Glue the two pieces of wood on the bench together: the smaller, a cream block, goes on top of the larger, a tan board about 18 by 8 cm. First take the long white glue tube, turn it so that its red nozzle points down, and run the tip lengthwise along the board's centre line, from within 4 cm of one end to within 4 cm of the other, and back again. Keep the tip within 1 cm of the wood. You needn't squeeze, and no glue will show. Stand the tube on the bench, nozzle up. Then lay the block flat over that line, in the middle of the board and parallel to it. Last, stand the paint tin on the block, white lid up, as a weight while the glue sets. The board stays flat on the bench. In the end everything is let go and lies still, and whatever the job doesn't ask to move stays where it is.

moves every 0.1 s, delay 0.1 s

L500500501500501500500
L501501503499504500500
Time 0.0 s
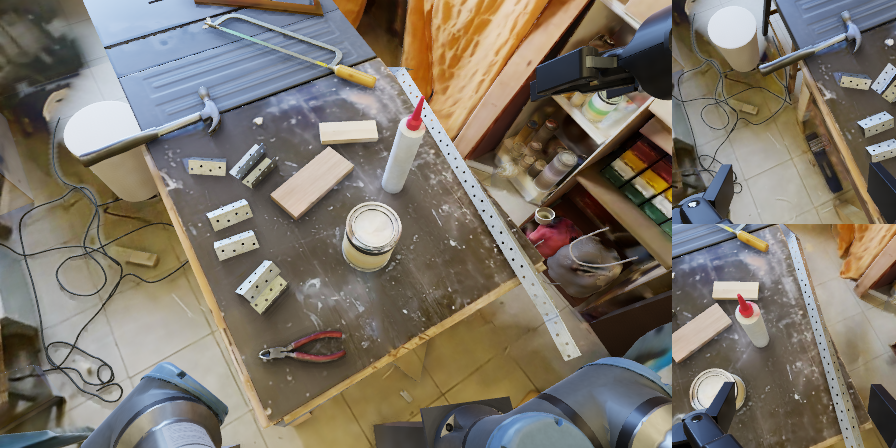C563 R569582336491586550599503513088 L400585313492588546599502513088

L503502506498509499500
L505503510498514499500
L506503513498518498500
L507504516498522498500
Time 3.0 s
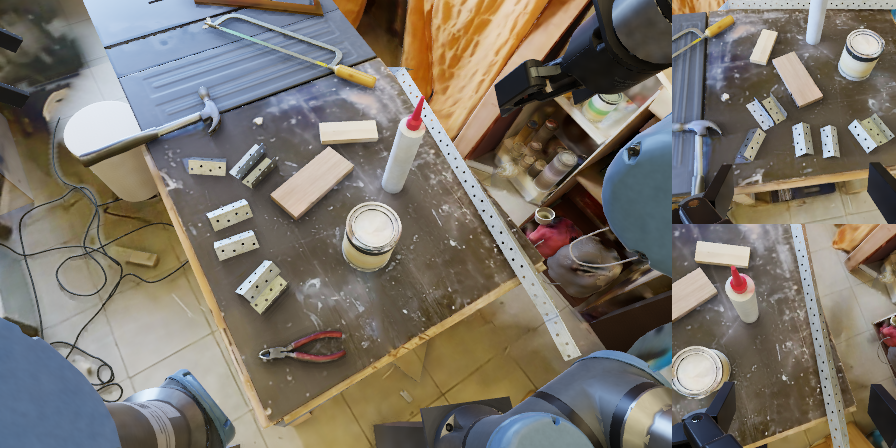C563 R564594340505594533597488520088 L413591342559577525539500408088

R469560514471482463500
R467556511471479460500
R466551510472477459500
R465543509473476459500
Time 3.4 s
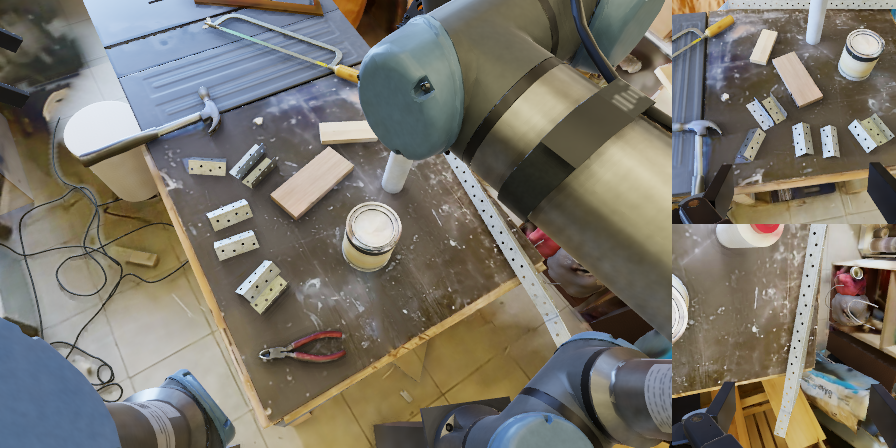C563 R553615345544590504576460550088 L413591342559577525539500408088

R464536509476476461500
R464529508479477464500
R467523507483480470500
R473516506487485477500
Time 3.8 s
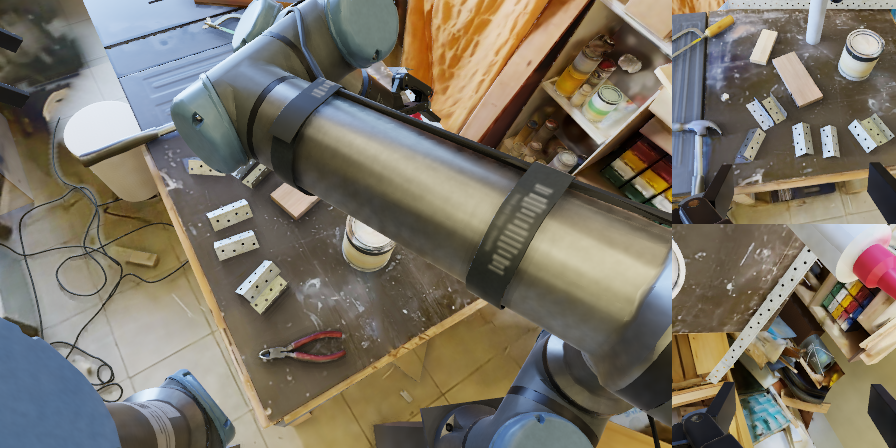C563 R541627348580560500535452581088 L413591342559577525539500408088

R482510504492490486500
R492504502496496494500
R498501500
hold
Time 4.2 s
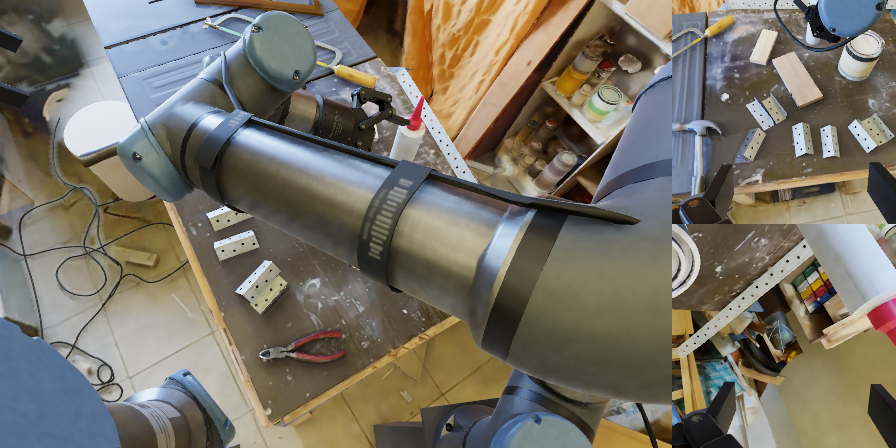C563 R535631349589546505518456588088 L413591342559577525539500408088

hold
hold
R500504505497496495500
R499514518490488483500
R494528534480477468500
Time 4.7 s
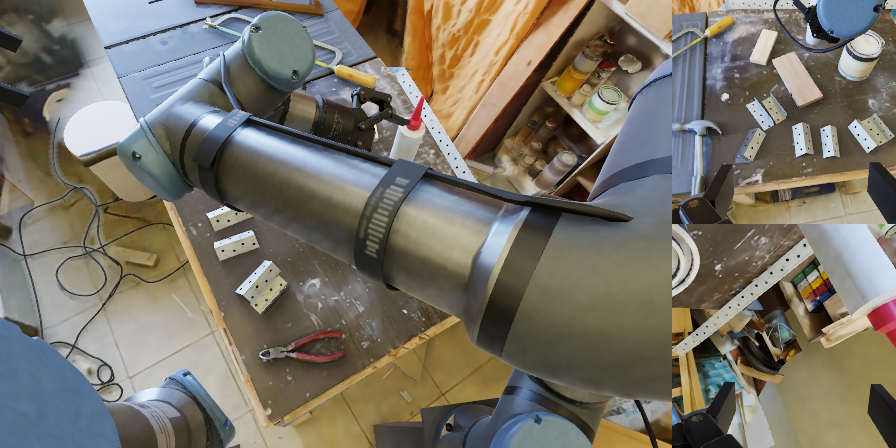C563 R535632350590542506514458590088 L413591342559577525539500408088

R487540545472471459500
R481544544470471461500
R483535532478480472500
R490518515489490487500
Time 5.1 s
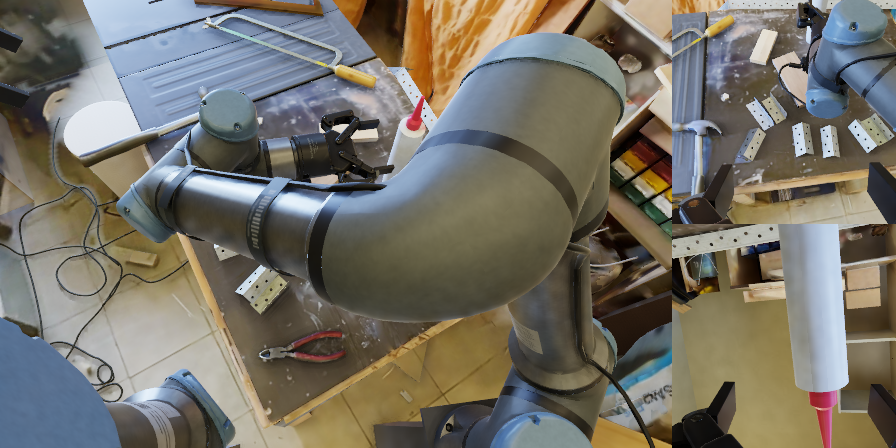C563 R531645364596505529471492595088 L413591342559577525539500408088

R496505504497497496500
hold
hold
hold
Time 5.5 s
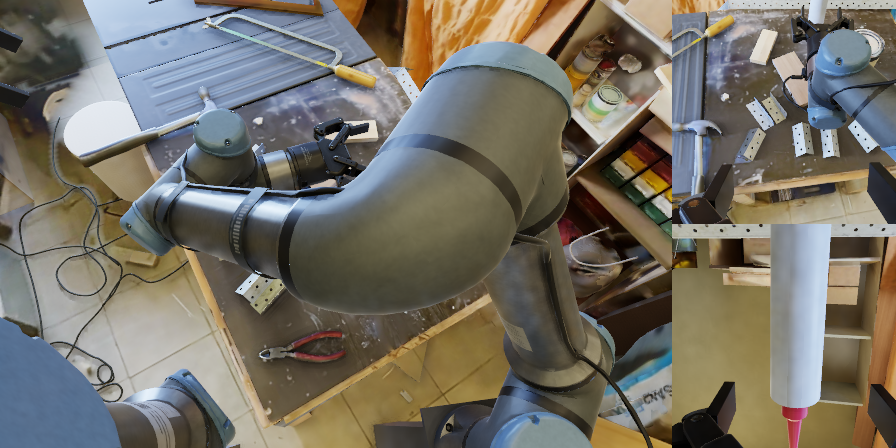C563 R529648367594500535465501594088 L413591342559577525539500408088

hold
R505501502
R510503503
R514504505
R514504505
R515503505
R515502505
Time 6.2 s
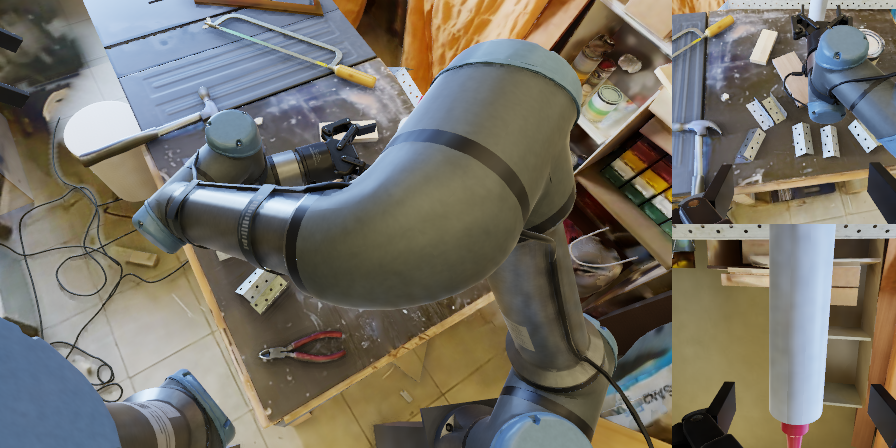C563 R533649368594500535465501594088 L413591342559577525539500408088

R515500505
R514500506
R515500505501501501481
R515500506501501501481
